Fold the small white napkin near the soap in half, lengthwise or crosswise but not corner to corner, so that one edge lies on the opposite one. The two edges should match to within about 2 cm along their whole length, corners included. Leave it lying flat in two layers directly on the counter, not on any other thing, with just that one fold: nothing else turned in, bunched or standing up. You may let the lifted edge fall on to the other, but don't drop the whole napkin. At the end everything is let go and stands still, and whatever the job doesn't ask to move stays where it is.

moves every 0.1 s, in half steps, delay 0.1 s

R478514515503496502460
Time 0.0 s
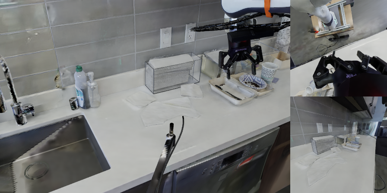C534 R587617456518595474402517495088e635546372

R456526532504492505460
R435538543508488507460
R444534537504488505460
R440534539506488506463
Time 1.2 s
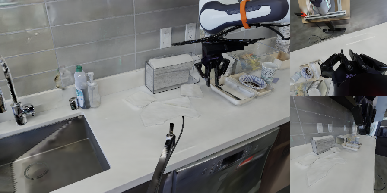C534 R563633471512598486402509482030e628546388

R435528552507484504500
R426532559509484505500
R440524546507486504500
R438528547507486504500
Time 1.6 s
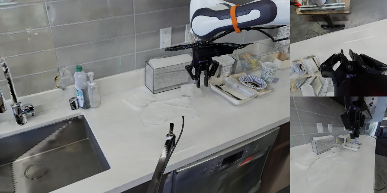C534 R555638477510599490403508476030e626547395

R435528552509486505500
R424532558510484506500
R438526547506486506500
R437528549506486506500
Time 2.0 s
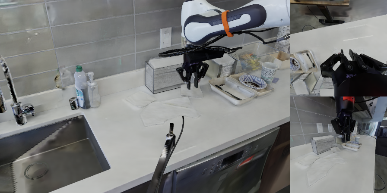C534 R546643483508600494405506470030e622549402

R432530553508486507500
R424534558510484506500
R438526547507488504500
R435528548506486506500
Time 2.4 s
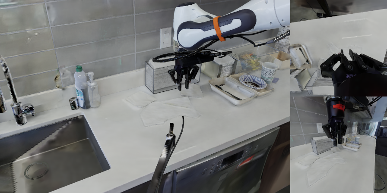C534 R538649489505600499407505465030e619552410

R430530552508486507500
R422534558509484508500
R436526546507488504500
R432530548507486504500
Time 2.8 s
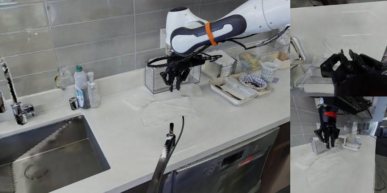C534 R529654495502600502409503460030e615556417

R429530554508486507500
R421534560509484508500
R437528549508488507500
R434530549508486507500
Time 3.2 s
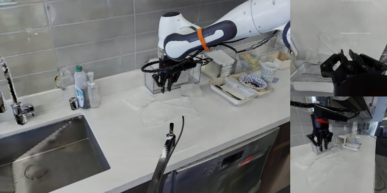C534 R520659501499600506411502455030e611561424

R431532555509486505500
R422534561510484506500
R436528550509488505500
R434532554509486505500
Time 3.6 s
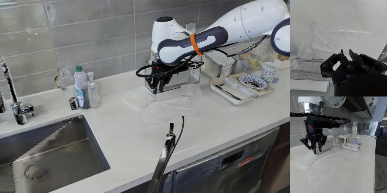C534 R511664506496600509414501450030e606567430

R431532559510486506500
R424534567510484506500
R438528554509488505500
R434532557509486505500
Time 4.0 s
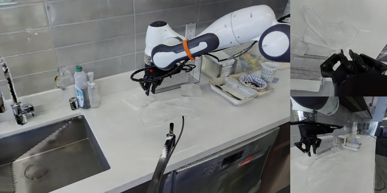C534 R503669512492599512417500445030e601574435

R430534561510486506500
R426534563512484507500
R435530555511488504500
R442528552510488503500
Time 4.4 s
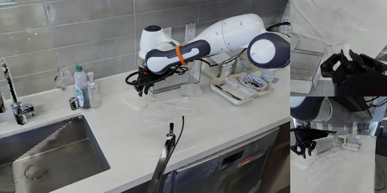C534 R494674518488598514420499440030e596583439

R447522548510490503500
R452516546510490503500
R459514543510492503500
R463512539508492502500
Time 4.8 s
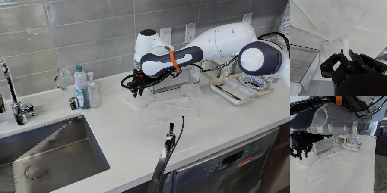C534 R487678523485598516423499437030e592591442

R469508533508494502500
R473506530508494502500
R477506528507494500500
R479504527507494500500
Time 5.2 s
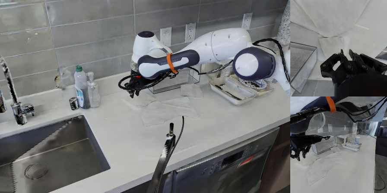C534 R485680525484597517424498435030e590595442

R479506527507494500500
R484504523507496500500
R491502520505496499500
R495498516505496499500
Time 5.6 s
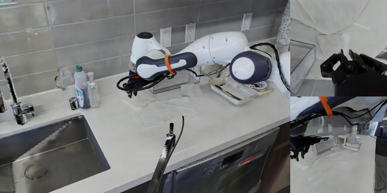C534 R482681526482597517425498434030e588598443

R496496514506498497500
R497494512505498496500
R497494512505498496500
R499498509
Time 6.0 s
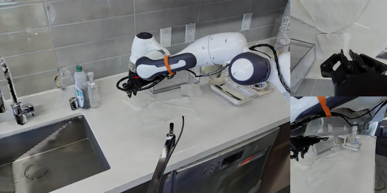C534 R482680527482597519425499434030e588599443

R501500505
R503502502
hold
hold
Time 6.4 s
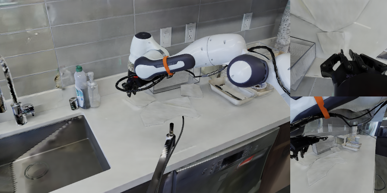C534 R482681528484597520425501433030e587600443

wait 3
R503504499
R503510499499498502500
R503514499
R504518500499496502500
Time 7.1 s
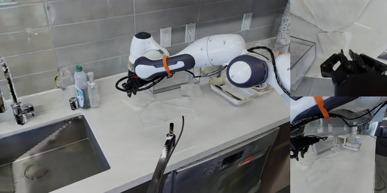C534 R482681528484597519426501433030e587601443

R503520502
R503520502501496503500
R502520504501496503500
R502520504501494505500
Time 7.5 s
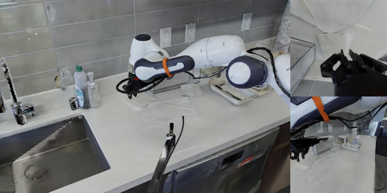C534 R483684528485597518427502432030e586602443

R501518505501496505500
R501518505501496505500
R502518504501496505500
R501518503501496505500
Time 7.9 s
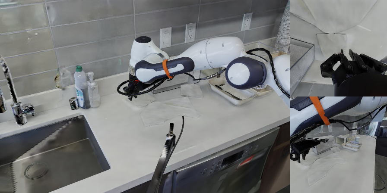C534 R483686528485597518428502430030e586603443

R502518501501496505500
R503520502501496505500
R503518502501496505500
R502520501501496505500
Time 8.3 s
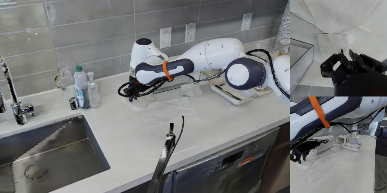C534 R483689529484597518429502429030e587604444

R502520501501498505500
R501520498
R501520498
R500520500
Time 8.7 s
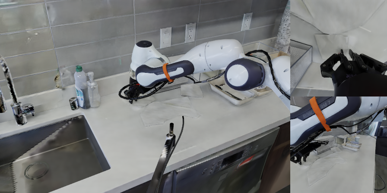C534 R483692529484597518430502429030e587605444

R502518501
R502520501
R502520501
R500500500500500500500
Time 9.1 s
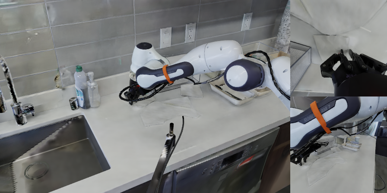C534 R483693529484597518430502429030e586605444

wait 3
R500502500
hold
R500502500500500500470
R500502500500500500470
R500504500500500500473
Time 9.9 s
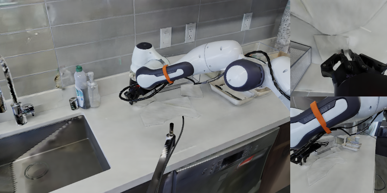C534 R483693529484597519430502429018e586606444

R501504498500500500482
R501504498500500500491
R500504500500500500491
R500504500500500500491
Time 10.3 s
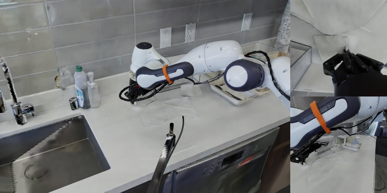C534 R483693529484597518430502429008e587605445

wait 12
R493474491490500513491
R487444486479500525491
R472406469468500535491
R461374459465500540491
R451348446465498540491
R444336430464498537491
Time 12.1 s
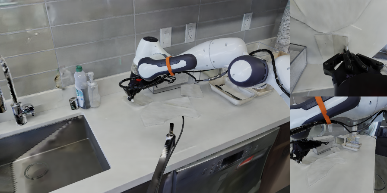C534 R478682526467594504431479431008e590603447

R459372439474496524491
R462382438476496521491
R461388440476496521491
R472410453481498517491
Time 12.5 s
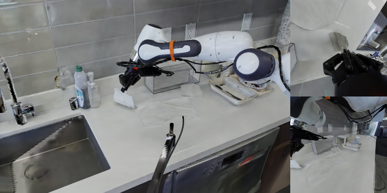C534 R470667518456590493435463434008e592600447

R488432470487498511491
R499452481493498505491
R504462486495498504491
R504464486495498504491
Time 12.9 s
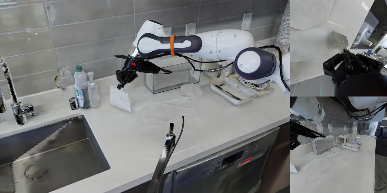C534 R468663515454588490436459435008e592599446

R503462488495498504491
R506468490
R507476492
R507488492
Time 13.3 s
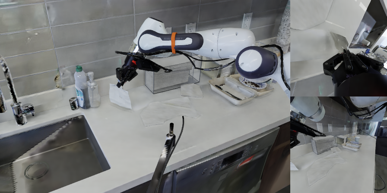C534 R468659515452587488437456436008e593598446

R504500493
R503506495
R502508497
R502504501
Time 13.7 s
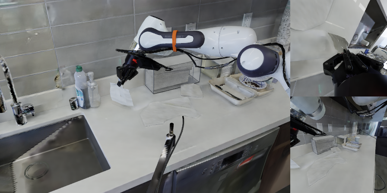C534 R468658513452587487437456436008e594597446

hold
R498498503
R498498503
R496498502
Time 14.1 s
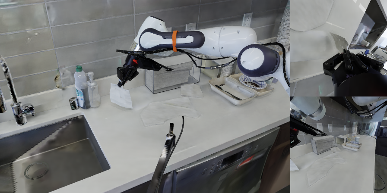C534 R469659513453587487437456436008e594597446

R496500502
R496500502
R496500502
hold
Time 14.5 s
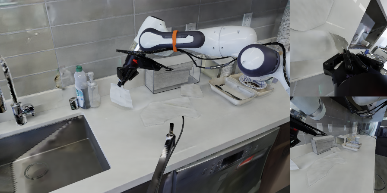C534 R469658514452587487437456436008e594596446

hold
hold
hold
hold
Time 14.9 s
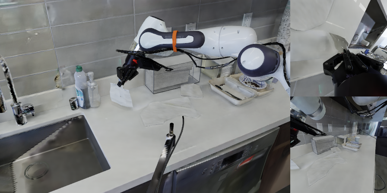C534 R469658514452587488437456436008e594596446

hold
hold
hold
hold
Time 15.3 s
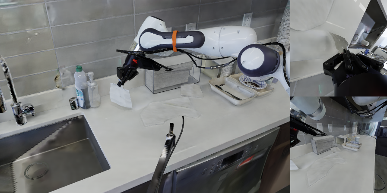C534 R469658514452587488437456436008e594596446

hold
hold
hold
hold
hold
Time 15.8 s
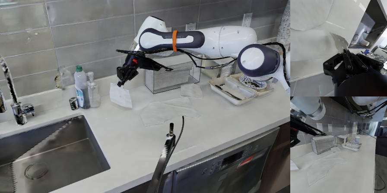C534 R469658514452587488437456436008e594596446

hold
hold
hold
hold
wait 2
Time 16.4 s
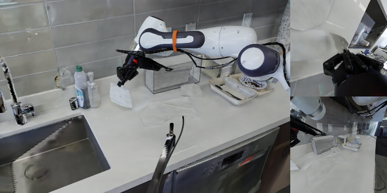C534 R469658514452587488437456436008e594596446

hold
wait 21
R515512518
R530524536
R546538552503500499491
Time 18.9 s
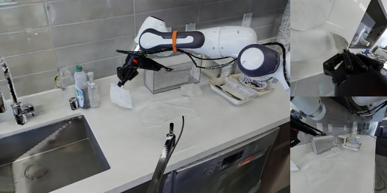C534 R470660515453587488436457436008e594597447

R555546560
R543534546
R544538544506496497491
R545542542510496492491
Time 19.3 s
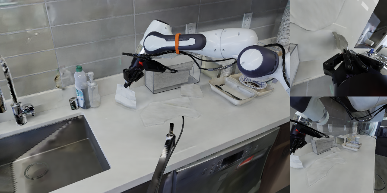C534 R477666523453588490435458436008e596599449

R547548546514496487491
R551554551519496483491
R544554544523496481491
R535552535523494481491
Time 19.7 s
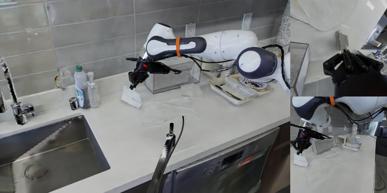C534 R484674531459591496432467434008e596601450

R510544506522494478491
R492536486522496478491
R474536469522498478491
R469536461522498478491
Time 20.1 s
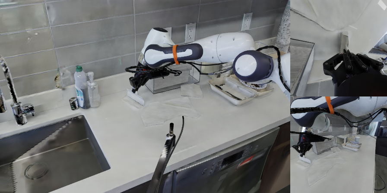C534 R483680531467594504431480430008e593602448

R482528471517500482491
R490526478514500485491
R497526485513502486491
R500528488512502488491
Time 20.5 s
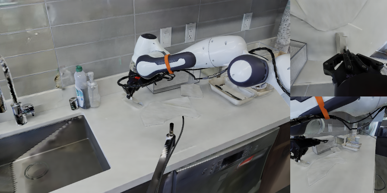C534 R478684526474596511431489429008e588602445

R502526489511500490491
R501524491508500491491
R502522492507500492491
R501522494506500494491
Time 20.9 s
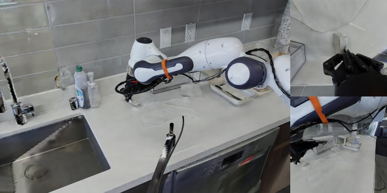C534 R476687523477596514431494428008e586603443

R501522494506500494491
R501522494506502494491
R501520494506502494491
R502516497506500494491
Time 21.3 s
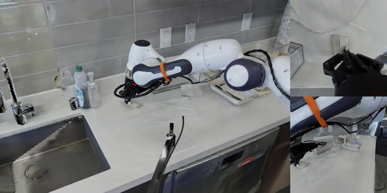C534 R476689522478596515430496428008e585604442

R504512500505500496491
R506508501
R507506504
R508506502
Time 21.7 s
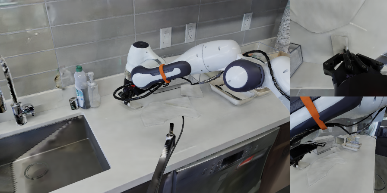C534 R475689522479596516430497428008e584604442

R508506502
R506506501
R505506499
R504504498
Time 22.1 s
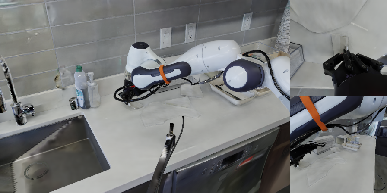C534 R476690522480596518430499428008e584604442

hold
hold
hold
R502496501
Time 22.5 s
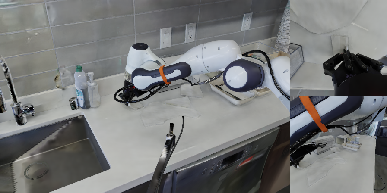C534 R476691522480596518430499429008e584604442

R502496501
hold
R501496498
R499496497
R499496497
hold
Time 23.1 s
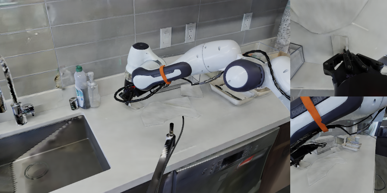C534 R476690522480596518430499429008e584604442

hold
hold
hold
R497464489490498506491
R491430481481498512491
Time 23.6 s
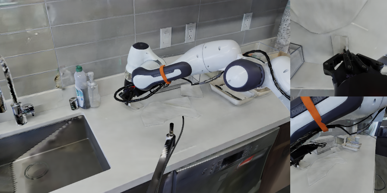C534 R476690522479596517430498429008e585603442

R486396473473498522491
R485374470466498526491
R484376465462496529491
R480384463462496529491
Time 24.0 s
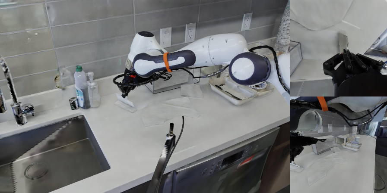C534 R472673519467594505431479431008e589599444

R477406464465496528491
R474422466469496526491
R482454475478496517491
R489478487485496510491
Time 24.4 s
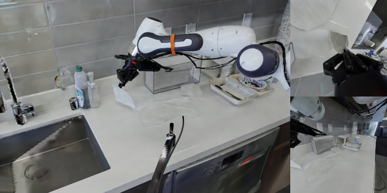C534 R469659514454589492435461435008e593595445

R497494494491496504491
R498500496494496503491
R498500499494498503491
R498500499494498503491
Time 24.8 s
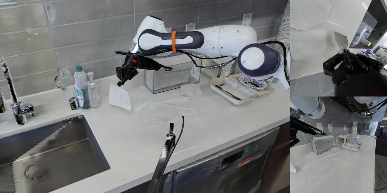C534 R468658513453588490436459435008e593595445

hold
R499502506
R499504506
R497506505
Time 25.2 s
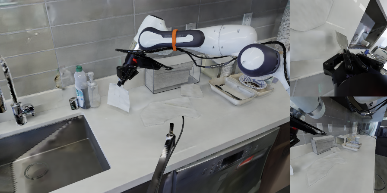C534 R469657513453587487437457436008e593596446

R496506502
R497504501
hold
R497498498
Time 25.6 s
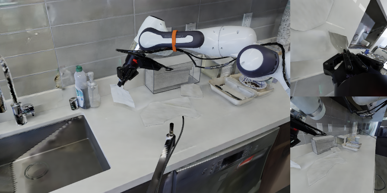C534 R469658514452587487437456436008e593597446

hold
hold
hold
hold
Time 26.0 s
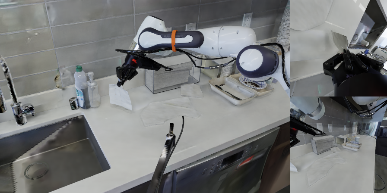C534 R468658513452587487437456435008e593597446

hold
hold
hold
hold
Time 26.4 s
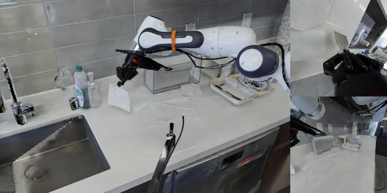C534 R468658514453587487437457435008e593597446

hold
hold
hold
hold
